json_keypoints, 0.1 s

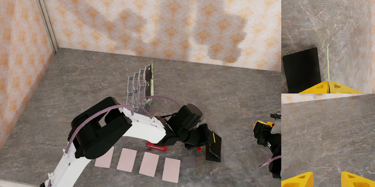R 391 -342 98, 92 13 -36, 9 -99 -13, 27. L 322 -164 55, 28 -77 -58, -5 -61 79, 1. Camera -193 -1 868, 64 11 -76, 17 -99 0
{"right": {"points": [280.1, -357.2, 141.0, 388.9, -318.3, 100.8, 392.9, -364.9, 94.4]}, "left": {"points": [288.1, -72.2, 124.8, 321.6, -170.3, 63.5, 322.6, -157.6, 47.2]}}

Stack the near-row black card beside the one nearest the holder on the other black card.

{"right": {"points": [280.0, -356.9, 140.7, 388.8, -317.5, 100.7, 392.9, -365.1, 94.1]}, "left": {"points": [285.6, -72.9, 109.1, 320.9, -170.9, 48.6, 321.8, -158.7, 32.8]}}
